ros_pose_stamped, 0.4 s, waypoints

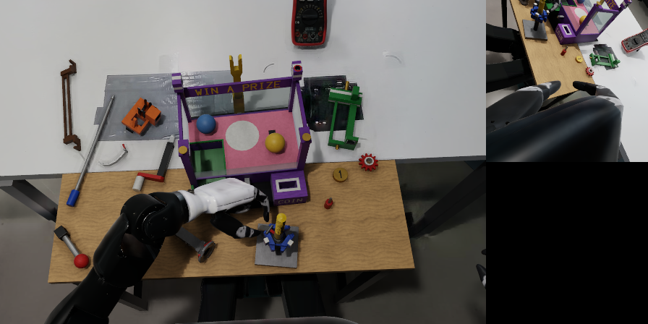R 270 -335 212, 54 61 -58, 84 -34 42, 16, tips -6 91 167, -6 133 176, -16 97 119, -34 98 119, -51 98 109. L 370 -26 72, -41 -56 -71, 81 -58 -1, 21, tips -13 96 169, -15 144 176, 1 103 122, 22 107 121, 38 110 118. Camera 149 -7 872, 40 1 -92, -3 -100 -3
right_pose: {position: {x: 0.2703, y: -0.3354, z: 0.2123}, orientation: {x: -0.683, y: -0.569, z: -0.453, w: 0.070}}
right_gripper: {position: 0.0158}
right_thumb: {thumb_x: -0.0057, thumb_y: 0.0913, thumb_z: 0.1673}
right_index: {index_x: -0.0058, index_y: 0.1335, index_z: 0.1757}
right_middle: {middle_x: -0.0163, middle_y: 0.0965, middle_z: 0.1193}
right_ring: {ring_x: -0.0339, ring_y: 0.0976, ring_z: 0.1191}
right_little: {little_x: -0.0508, little_y: 0.0978, little_z: 0.1087}
left_pose: {position: {x: 0.3695, y: -0.0262, z: 0.0720}, orientation: {x: 0.822, y: 0.426, z: -0.339, w: 0.168}}
left_gripper: {position: 0.0212}
left_thumb: {thumb_x: -0.0135, thumb_y: 0.0958, thumb_z: 0.1690}
left_index: {index_x: -0.0145, index_y: 0.1436, index_z: 0.1763}
left_middle: {middle_x: 0.0011, middle_y: 0.1031, middle_z: 0.1215}
left_ring: {ring_x: 0.0218, ring_y: 0.1068, ring_z: 0.1208}
left_little: {little_x: 0.0376, little_y: 0.1099, little_z: 0.1177}

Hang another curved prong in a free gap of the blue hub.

right_pose: {position: {x: 0.2704, y: -0.3357, z: 0.2129}, orientation: {x: -0.683, y: -0.569, z: -0.453, w: 0.068}}
right_gripper: {position: 0.0210}
right_thumb: {thumb_x: -0.0056, thumb_y: 0.0920, thumb_z: 0.1670}
right_index: {index_x: -0.0057, index_y: 0.1325, index_z: 0.1754}
right_ring: {ring_x: -0.0339, ring_y: 0.0976, ring_z: 0.1190}
left_pose: {position: {x: 0.3713, y: -0.0219, z: 0.1135}, orientation: {x: 0.824, y: 0.423, z: -0.336, w: 0.173}}
left_gripper: {position: 0.0265}
left_thumb: {thumb_x: -0.0134, thumb_y: 0.0964, thumb_z: 0.1688}
left_index: {index_x: -0.0145, index_y: 0.1429, index_z: 0.1761}
